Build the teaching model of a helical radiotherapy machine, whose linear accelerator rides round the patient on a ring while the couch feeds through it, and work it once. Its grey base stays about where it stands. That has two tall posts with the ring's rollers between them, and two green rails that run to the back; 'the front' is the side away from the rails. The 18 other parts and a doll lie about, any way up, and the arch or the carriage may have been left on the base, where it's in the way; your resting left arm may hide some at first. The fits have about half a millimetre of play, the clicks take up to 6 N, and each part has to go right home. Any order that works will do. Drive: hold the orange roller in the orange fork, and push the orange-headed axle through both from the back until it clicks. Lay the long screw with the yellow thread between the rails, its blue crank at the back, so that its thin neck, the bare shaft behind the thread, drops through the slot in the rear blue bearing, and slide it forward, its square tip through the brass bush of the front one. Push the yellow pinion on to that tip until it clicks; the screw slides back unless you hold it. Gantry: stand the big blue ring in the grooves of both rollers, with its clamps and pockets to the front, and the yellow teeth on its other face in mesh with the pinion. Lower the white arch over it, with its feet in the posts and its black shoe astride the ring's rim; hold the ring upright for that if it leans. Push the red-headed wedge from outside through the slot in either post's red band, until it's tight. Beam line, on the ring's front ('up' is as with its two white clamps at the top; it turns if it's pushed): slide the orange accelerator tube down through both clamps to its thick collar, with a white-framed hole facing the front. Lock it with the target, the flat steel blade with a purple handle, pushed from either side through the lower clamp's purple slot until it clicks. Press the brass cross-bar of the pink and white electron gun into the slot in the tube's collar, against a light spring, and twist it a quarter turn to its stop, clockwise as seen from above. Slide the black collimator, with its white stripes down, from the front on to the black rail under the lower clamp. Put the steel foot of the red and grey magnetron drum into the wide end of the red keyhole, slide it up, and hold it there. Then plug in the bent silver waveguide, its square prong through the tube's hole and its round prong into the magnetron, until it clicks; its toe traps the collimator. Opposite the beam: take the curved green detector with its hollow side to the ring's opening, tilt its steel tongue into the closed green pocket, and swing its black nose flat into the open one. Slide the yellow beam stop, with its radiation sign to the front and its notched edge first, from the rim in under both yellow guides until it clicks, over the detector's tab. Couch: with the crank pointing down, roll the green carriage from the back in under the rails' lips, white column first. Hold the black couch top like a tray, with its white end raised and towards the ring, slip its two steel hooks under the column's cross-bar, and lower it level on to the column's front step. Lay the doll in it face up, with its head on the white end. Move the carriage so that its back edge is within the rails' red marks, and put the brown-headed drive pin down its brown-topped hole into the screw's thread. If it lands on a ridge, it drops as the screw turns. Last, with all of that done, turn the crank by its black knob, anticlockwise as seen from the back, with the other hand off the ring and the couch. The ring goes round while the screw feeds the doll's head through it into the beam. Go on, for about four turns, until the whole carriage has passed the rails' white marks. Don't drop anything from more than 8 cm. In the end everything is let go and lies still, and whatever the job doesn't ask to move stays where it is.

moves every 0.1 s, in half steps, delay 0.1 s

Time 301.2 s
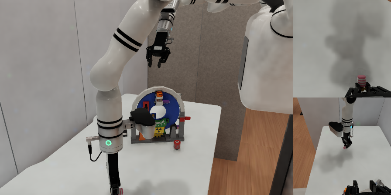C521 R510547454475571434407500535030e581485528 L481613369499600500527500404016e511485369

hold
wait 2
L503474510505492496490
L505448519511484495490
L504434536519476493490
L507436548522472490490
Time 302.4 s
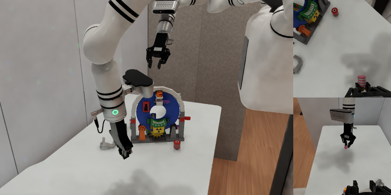C521 R510547454475571434407501536030e581486528 L488593388511596525559515420016e513472364

L523440581520474482490
L523440581519474480490
L522442579519474480490
L522446579519474480490
L524448576519476478490
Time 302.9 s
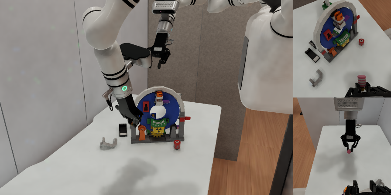C521 R510548454475571434407501536030e581486528 L494579408518588545579514440016e514467366

L522456571516478477490
L517464560515480479490e500500515
L512476544510486485490
L513486540508488485490
L512492536508490485490
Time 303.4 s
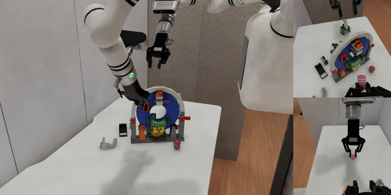C521 R510548454475571434407501536030e581486528 L499570425524577559590505457016e514467368

L512496528509490487490
L510498520507492490490
L506500513504494491490
L505504509501496496490
L505508509
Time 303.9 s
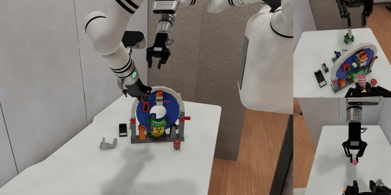C521 R510548454475571434407501536030e581486528 L500569429526572565593499463016e514470369

L505510511501498498490
L503510512
L504512507
L501508504
L501504502
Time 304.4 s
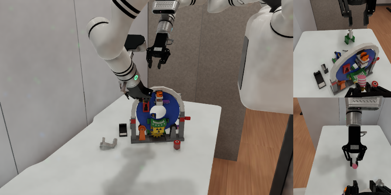C521 R510548454475571434407501536030e581486528 L502572432526571565593499464016e513472369

hold
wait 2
R497502490
R493504481
R488524466
R487540460
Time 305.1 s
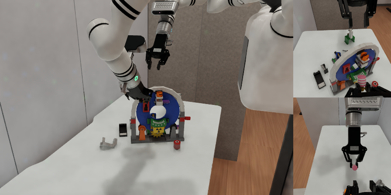C521 R508550451475571434407500536030e579487527 L502572432526571565593499464016e513472369

R493536467
R492526471
R489526474
R490526478
R494514485
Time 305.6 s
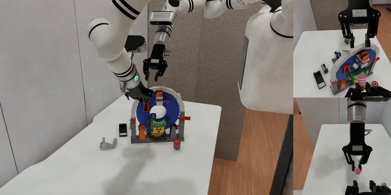C521 R506557445475571434407500536030e575491524 L501572432526571565593499464016e513472369

R494510487
R492510488
R494512487
R496506493
R496506493
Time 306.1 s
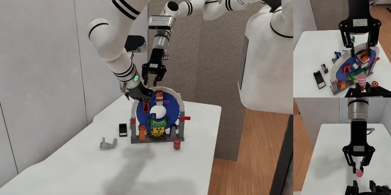C521 R505561442475571434406500535030e573493522 L501572432526571565593499464016e513472369

R493508491
R493510490
R494506493
R497502497
hold
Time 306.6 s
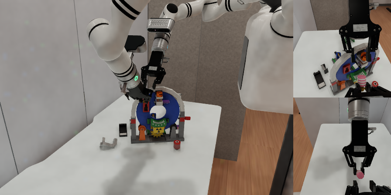C521 R505562440475571434407501535030e572495521 L501572432526571565593499464016e513472369

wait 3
R495510489499500502500
R490518480
R494522479496498501500
R493516483
R494512487
